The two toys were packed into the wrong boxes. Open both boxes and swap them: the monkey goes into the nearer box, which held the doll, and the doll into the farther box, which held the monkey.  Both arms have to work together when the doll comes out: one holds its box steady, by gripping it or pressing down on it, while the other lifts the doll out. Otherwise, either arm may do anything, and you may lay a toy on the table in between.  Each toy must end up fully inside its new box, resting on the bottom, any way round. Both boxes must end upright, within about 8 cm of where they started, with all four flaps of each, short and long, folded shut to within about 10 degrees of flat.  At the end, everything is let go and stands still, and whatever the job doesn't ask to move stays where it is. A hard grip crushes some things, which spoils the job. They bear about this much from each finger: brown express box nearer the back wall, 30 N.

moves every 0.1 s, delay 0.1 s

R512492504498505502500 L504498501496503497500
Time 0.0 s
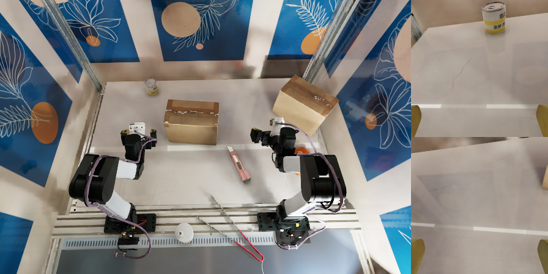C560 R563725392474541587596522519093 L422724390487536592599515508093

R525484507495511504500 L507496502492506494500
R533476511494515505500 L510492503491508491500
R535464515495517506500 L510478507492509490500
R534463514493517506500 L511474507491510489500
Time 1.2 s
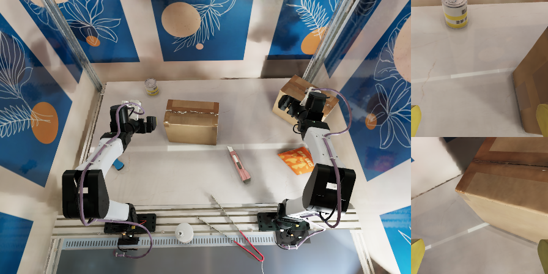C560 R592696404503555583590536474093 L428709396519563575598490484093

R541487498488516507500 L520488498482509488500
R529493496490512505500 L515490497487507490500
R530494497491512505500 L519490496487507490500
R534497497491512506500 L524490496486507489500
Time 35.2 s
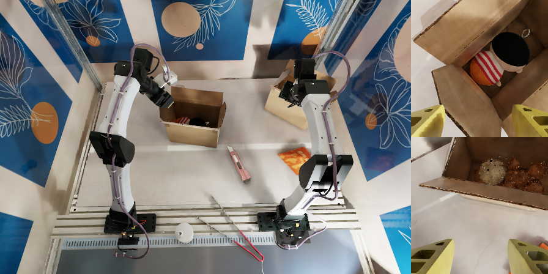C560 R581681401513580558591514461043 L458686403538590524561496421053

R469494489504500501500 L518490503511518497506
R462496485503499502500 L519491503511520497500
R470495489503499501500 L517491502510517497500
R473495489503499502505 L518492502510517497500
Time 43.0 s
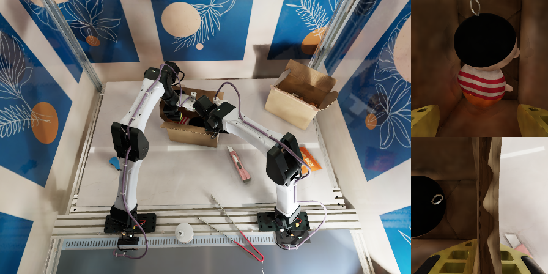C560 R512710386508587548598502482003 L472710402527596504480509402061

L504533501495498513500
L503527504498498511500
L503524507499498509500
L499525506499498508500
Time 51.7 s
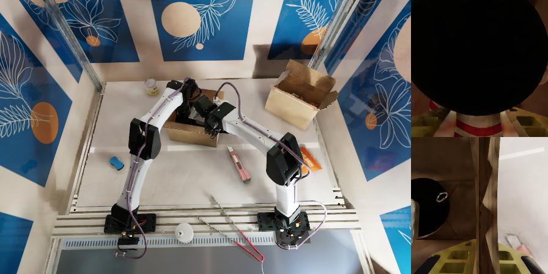C560 R512710386508587549598502481003 L476731400507600497481498402035

L496506490495501502500
L496506492495500502500
L496506493496500501500
L497506494497500501500
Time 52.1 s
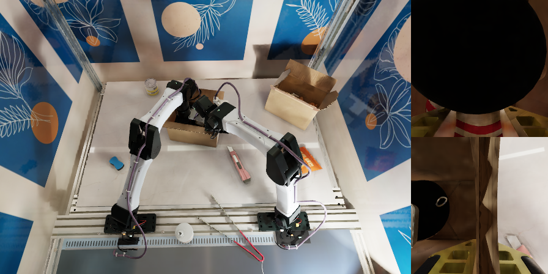C560 R512710386508587549598502481003 L475731399506600495481496402034

L497506495497500501500
L497506494497500501500
L497506495497500501500
L497506495497500501500
L497506495497500501500
L497506495497500501500
L498506495497500501500
L498506495497500501500
L498506495497500501500
L498505499499500501517
L500504504501499501517
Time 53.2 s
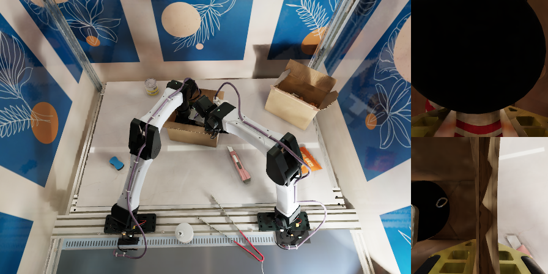C560 R512710386508587549598502481003 L475731399506600494481495402038

L501503509503499501525
L501502512504500501517
L501511509503500502509
L500518506
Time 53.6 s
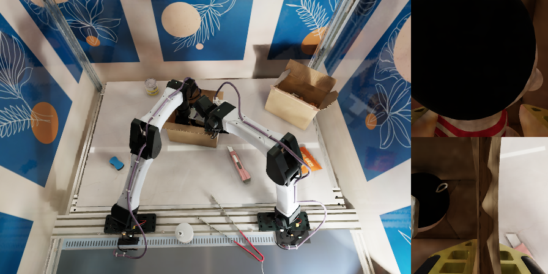C560 R512710386507587548598502482003 L476732400506600495482496402066

L499521504501500502500
L499524504
L498527501500500503500
L498529501500500503500
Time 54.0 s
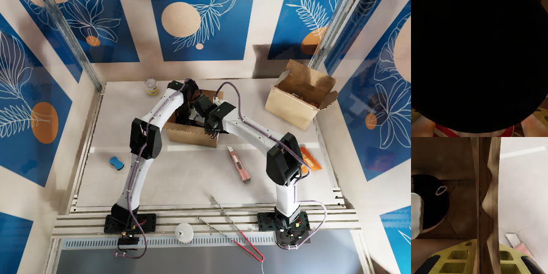C560 R512710386507587548598502482003 L476734401506600495482497402066

L497530501499500504500
L497526501499500504500
L497522501500500503500
L497522501500500503491
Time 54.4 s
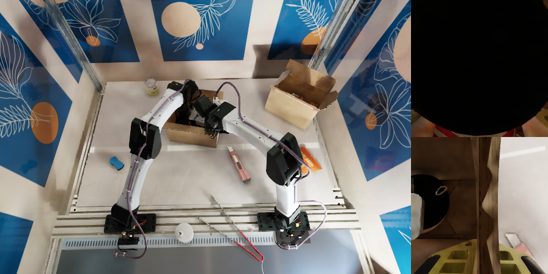C560 R512710386507587548598502482003 L476734401507600496481498402066

L497521501500500503491
L497522496497500503482
L496522491494500503482
L496522490494500504485
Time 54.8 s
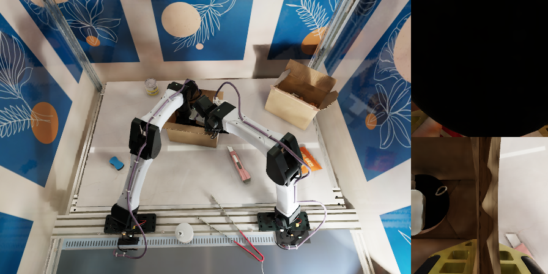C560 R512710386507587548598502482003 L476734402507600499481500402055

L496523489493500504487
L495523488493500504491
L495523488493500504491
L495523488493500504491
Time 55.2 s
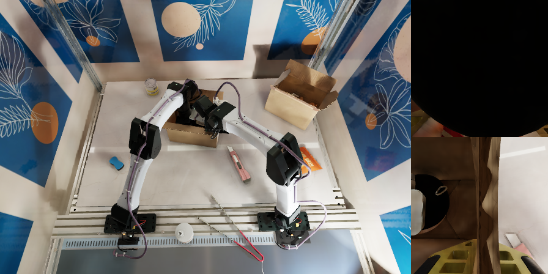C560 R512710386507587548598502482003 L476734402507600499481500402053

L495523488493500504490
L496524488493500504490
L495524488493500504490
L495524488493500504490
L495524488493500504490
L496523489493500504490
L496523489493500504490
L495524488493500504490
L500500500500500500490
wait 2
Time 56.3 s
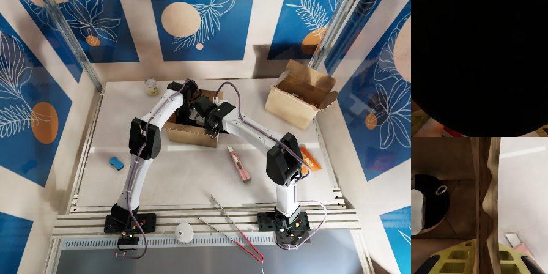C560 R512710386507587548598502482003 L476734402507600499481501402052

L500502499500500500489
L500502499500500500491
L500502499500500500491
L500502499
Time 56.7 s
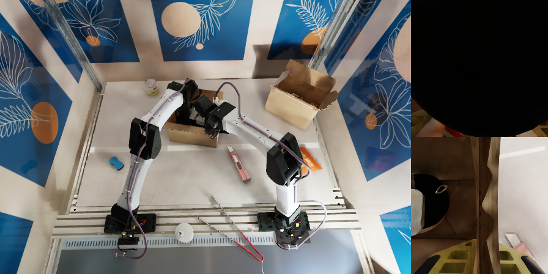C560 R512710386507587548598502482003 L476734402507600499481501402051

L500502499
L499503499
L500503499
L500503499
L499503499
L499502495498500501490
L498501492497500501490
L497501489496500501490
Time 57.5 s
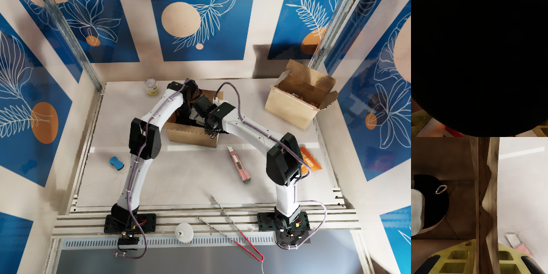C560 R512710386508587549598502482003 L476734402507600499481501402050

L496501486495500502490
L496500484494500502490
L495500483494500502490
L496499484494500502490
L497499486495500502490
L497499486495500502490
L497499486495500502490
L497499486495500502490
L497499486495500502490
L497499486495500502490
L497499486495500502490
L497499486495500502490
L497499486495500502490
L497499486495500502490
L497499486495500502490
L497499486495500502490
L497499486495500502490
L497499486495500502490
L498500500503500501514
L499501513510500500514
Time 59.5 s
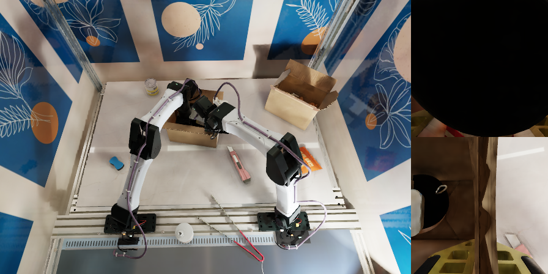C560 R512710386508587549598501482003 L476734402508600499481501402050

L499501515511500500510
L500503512510500501500
L499507508508500501500
L498510506506499502500
